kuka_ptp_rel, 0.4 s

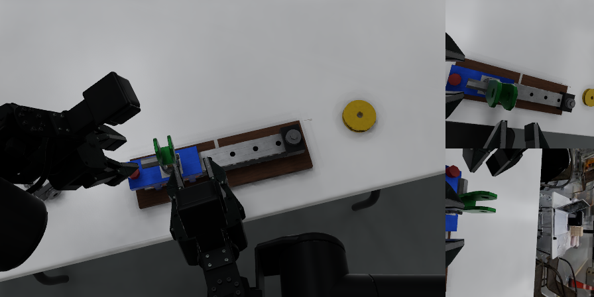R joints -26 -16 79 -101 -50 9 -75, 370 78 164, 86 8 -50, 11 -99 4, 37. L joints -26 46 -42 -108 1 50 -57, 417 176 156, 9 -46 -89, -96 -27 4, 38. Camera 212 70 825, 27 -5 -96, -19 -98 0

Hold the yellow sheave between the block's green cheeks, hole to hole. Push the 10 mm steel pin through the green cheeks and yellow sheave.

R: PTP_REL {A1 -6.43, A2 -15.36, A3 -18.55, A4 -9.63, A5 -34.52, A6 28.81, A7 6.10}
R: GRIP(37.0)
L: PTP_REL {A1 8.37, A2 -13.46, A3 16.25, A4 -1.96, A5 3.27, A6 26.17, A7 16.61}
L: GRIP(37.6)
